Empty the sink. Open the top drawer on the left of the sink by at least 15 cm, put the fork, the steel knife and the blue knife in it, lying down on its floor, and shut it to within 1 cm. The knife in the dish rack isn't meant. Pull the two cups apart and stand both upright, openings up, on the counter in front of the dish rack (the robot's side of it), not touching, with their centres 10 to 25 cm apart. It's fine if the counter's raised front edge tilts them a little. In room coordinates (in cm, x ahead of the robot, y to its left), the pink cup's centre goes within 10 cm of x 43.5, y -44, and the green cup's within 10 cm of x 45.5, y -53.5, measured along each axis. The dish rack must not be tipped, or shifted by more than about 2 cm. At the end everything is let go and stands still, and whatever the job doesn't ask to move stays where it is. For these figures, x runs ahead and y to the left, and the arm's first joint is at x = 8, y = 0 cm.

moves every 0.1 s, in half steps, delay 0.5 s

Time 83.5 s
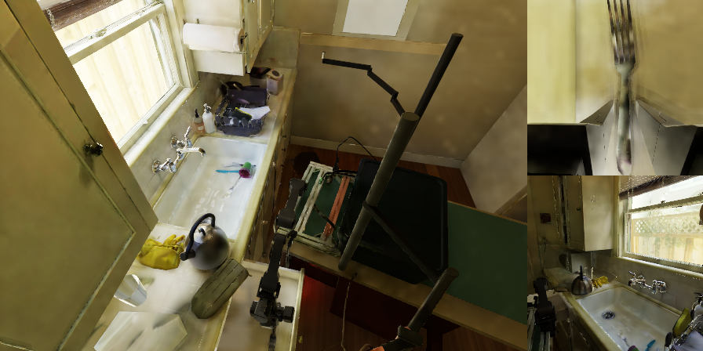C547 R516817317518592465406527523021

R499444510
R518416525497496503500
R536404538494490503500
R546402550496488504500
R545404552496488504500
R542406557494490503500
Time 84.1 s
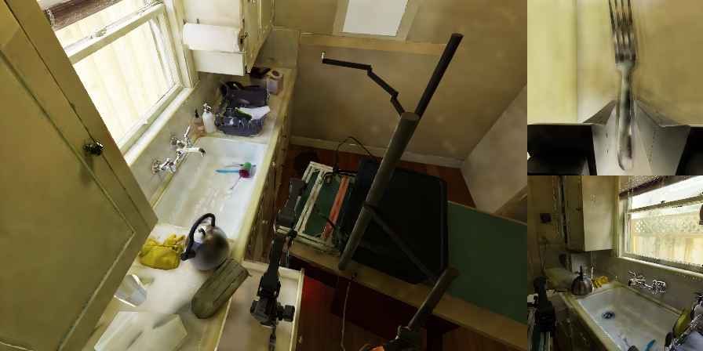C547 R516810319518592465406527523021

R538408562493490505500
R533408565493490505500
R529408569493490505500
R520410573493492505540
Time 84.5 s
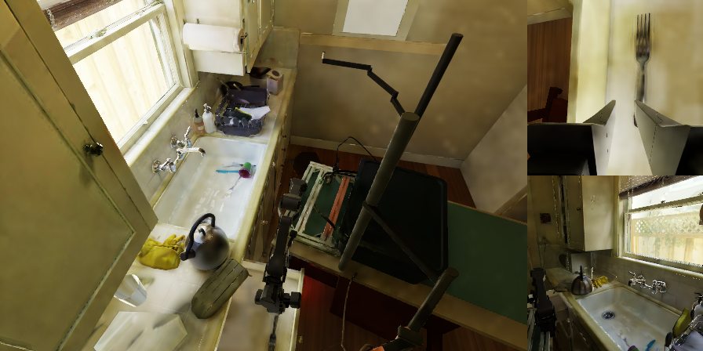C547 R524792326518591464405525516021

R518412576493494505540
R508414580493498505540
R504416585492498506529
R496422588492500506516
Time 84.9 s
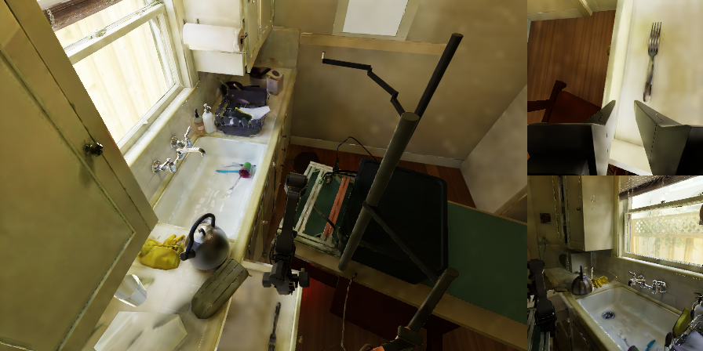C547 R530773339518590461403523508021

R492426590493502505500
R485426591493506505500
R480426590492508506500
R475430593492512506500
